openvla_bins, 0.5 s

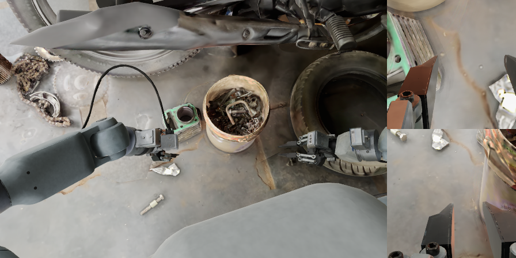R 248 61 949, -76 9 65, 12 -95 28, 22. L -53 55 1043, 50 11 86, 7 98 -16, 47. Camera 1190, 0 -28 -96

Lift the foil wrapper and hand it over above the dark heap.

128 128 128 128 128 128 56 104 159 165 116 129 125 121
